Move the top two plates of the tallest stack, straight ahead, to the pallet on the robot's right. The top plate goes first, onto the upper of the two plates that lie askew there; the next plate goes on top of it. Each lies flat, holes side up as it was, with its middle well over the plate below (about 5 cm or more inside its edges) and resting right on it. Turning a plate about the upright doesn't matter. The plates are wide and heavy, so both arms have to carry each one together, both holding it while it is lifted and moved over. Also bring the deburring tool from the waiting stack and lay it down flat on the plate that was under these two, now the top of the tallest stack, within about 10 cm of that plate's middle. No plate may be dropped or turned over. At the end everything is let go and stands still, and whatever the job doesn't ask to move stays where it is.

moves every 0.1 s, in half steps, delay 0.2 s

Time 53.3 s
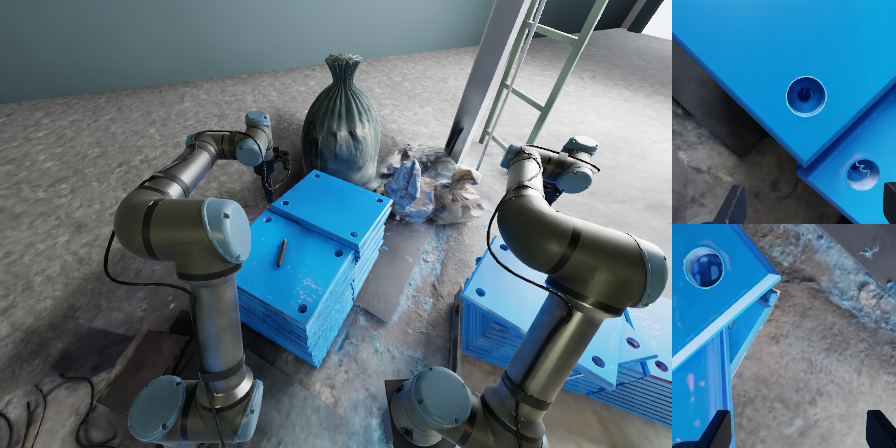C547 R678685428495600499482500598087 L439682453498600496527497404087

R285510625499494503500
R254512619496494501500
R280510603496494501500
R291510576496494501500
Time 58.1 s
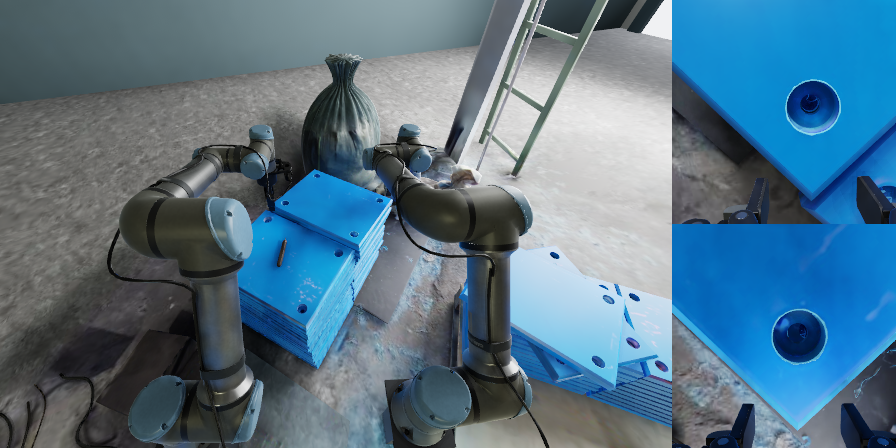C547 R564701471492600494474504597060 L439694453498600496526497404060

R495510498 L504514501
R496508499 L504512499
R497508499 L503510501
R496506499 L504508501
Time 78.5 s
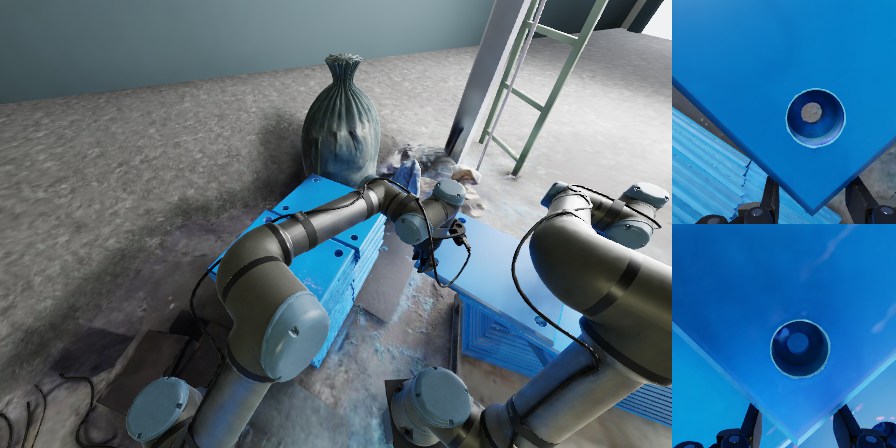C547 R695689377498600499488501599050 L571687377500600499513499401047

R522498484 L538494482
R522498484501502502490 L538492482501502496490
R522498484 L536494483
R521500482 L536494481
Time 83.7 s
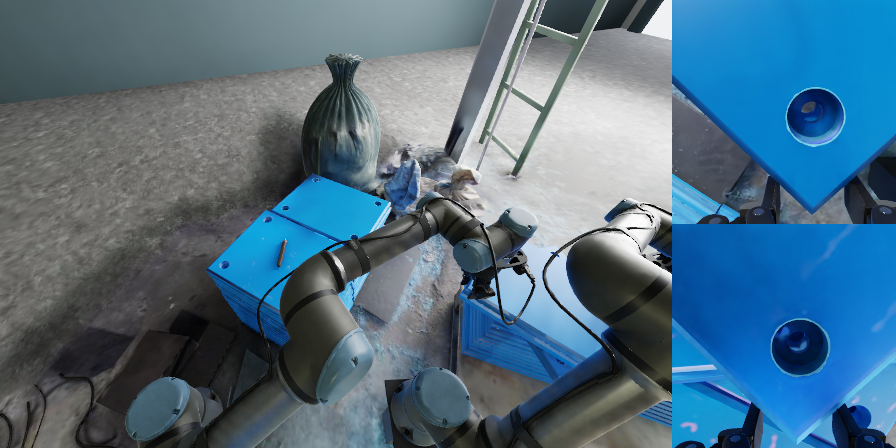C547 R730692353498600499490501599049 L605691356501600499511499401045

R496500501 L509492497
R496500501 L509492497
R496502501 L509494497
R496504501 L509496497
R496506501 L509498497
R496506499 L508496497
R496506499 L508496497
R496504499 L508494497
R496504501 L510492499
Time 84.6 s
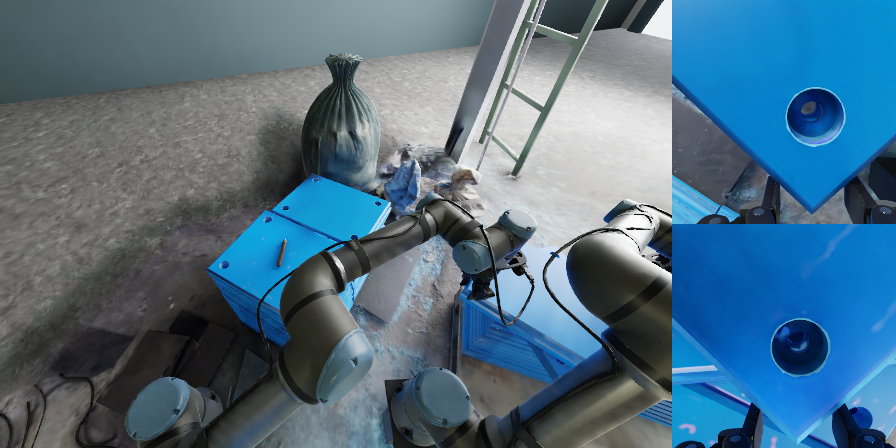C547 R730693353498600499490501599049 L605692356501600499511499401045

R496506501 L508492499
R496506501 L508494499
R496504501 L508494497
R496504501 L508492497
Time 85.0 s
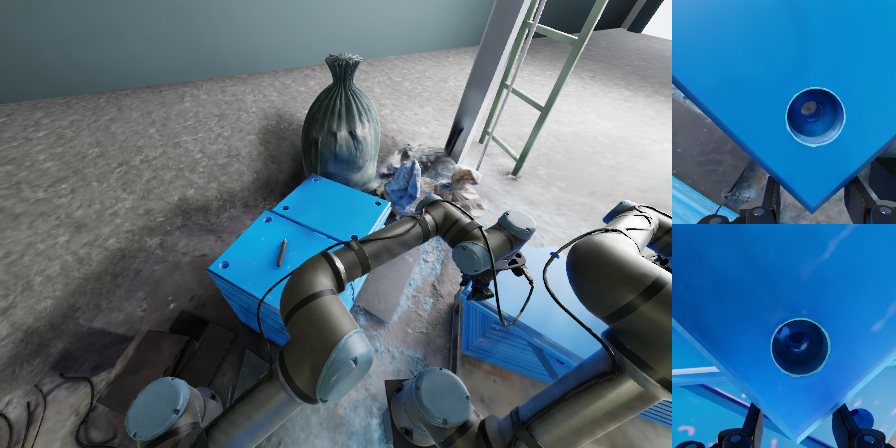C547 R730694353498600499490501599049 L605693356501600499511499401045

R496506501 L508492497
R496506501 L506494498
R496506501 L506496498
R496506501 L506496498
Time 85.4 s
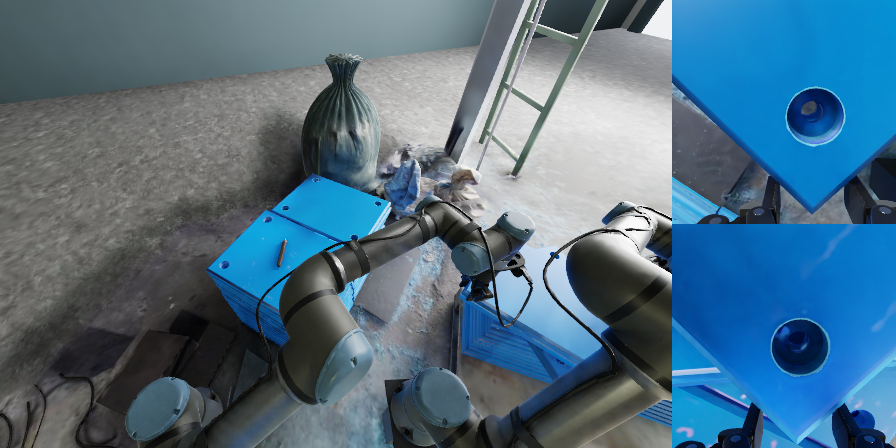C547 R730694353498600499490501599049 L605693356501600499511499401045

R496506501 L506496498
R496506501 L506496498
R496506501 L506496498
R496506501 L506496498
R496506501 L506496498
R496506501 L506496498
R496506501 L506496498
R496506501 L506496498
R496506501501502502540 L506496498501502497540
R496506501501502502540 L506496498501502497540
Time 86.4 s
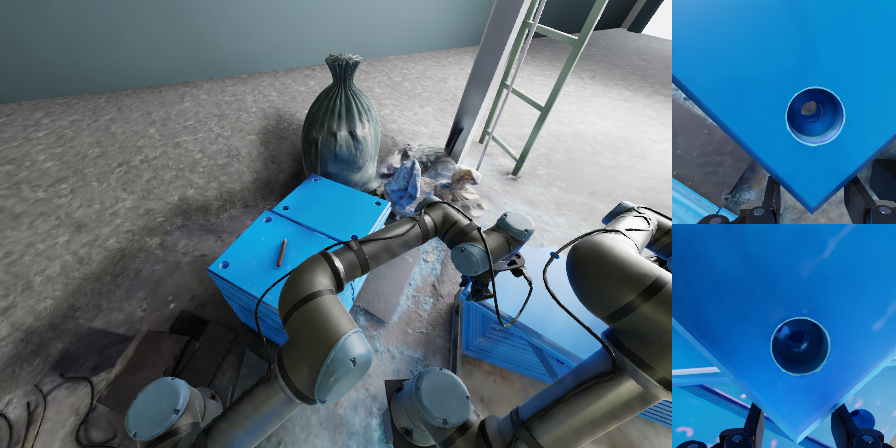C547 R730694353498600499490501599048 L605693356502600500511499401045

R496506501501500502540 L506496498501502497540
R497504499501498502532 L501496497500500500535
R499502498500500500520 L500498500500500500522
R499502498500500500507 L500498500500500500510
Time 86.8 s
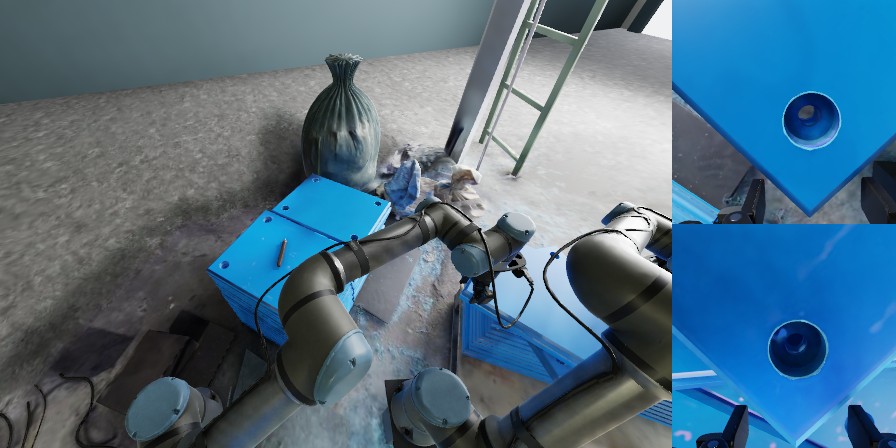C547 R730695354498600500490500599080 L606693356503600500510500400077

hold
hold
hold
hold
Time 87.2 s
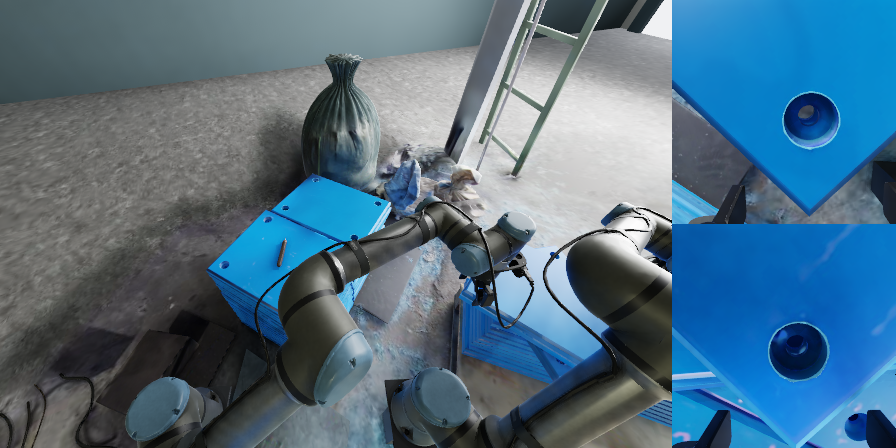C547 R730695354498600500490500599087 L606693356503600500510500401087

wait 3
R500484500 L500484500
R500470500 L500470500
R502442499 L500442500
R502426499 L500428500
R502420499 L500424500
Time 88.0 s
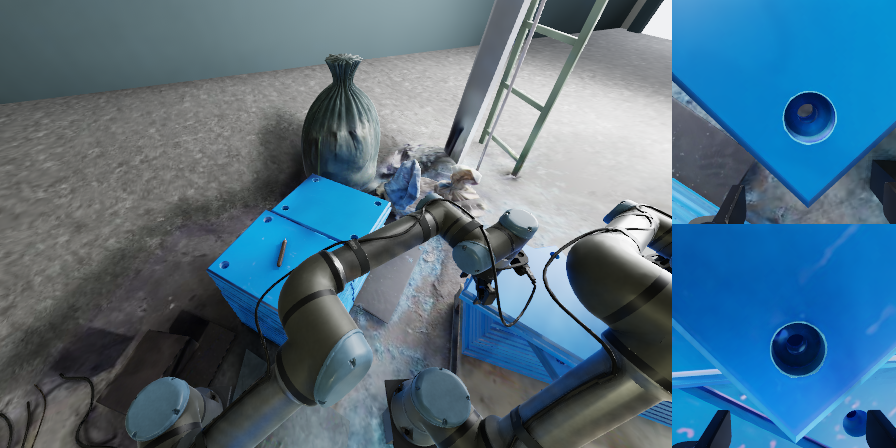C547 R729692354497600500490500599087 L606689355503600500510500400087

R500426500 L500432500
R500456500 L500460500
R501480502 L500484500
hold
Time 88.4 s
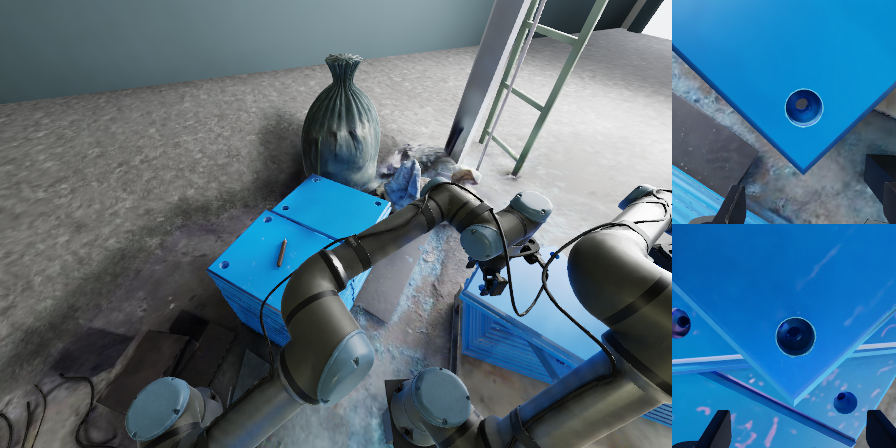C547 R730677353498600500490500599087 L606675356503600500510500400087

hold
hold
hold
L496496506
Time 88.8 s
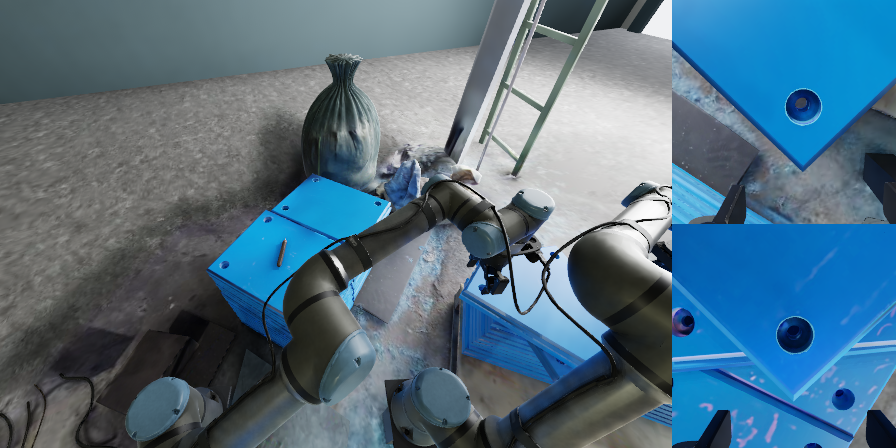C547 R730677354498600500490500599087 L606676356503600500510500400087

L483494525500494500500
L461488552500486500500
L437482580500478500500
L412478599500472500500
L388476614500466500500
L365476622500460500500
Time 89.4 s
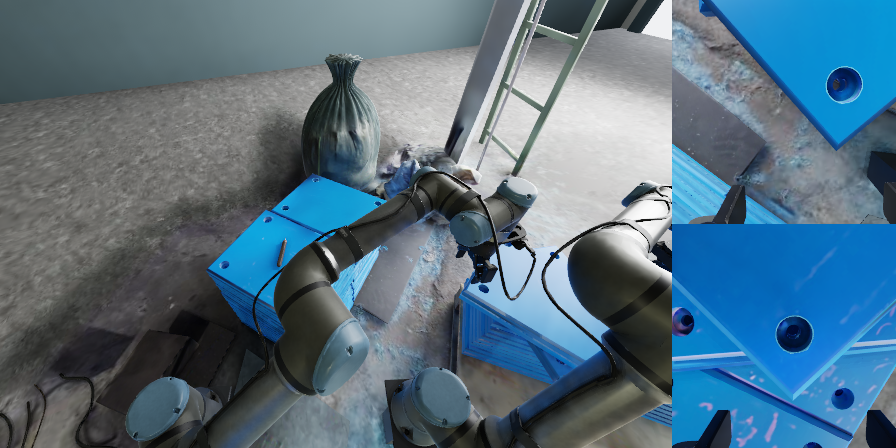C547 R730677354498600500490500599087 L598674365502600500519500402087

L342476624500456500500
L322478620500454500500
L301482610500450500500
L287490594498448501500
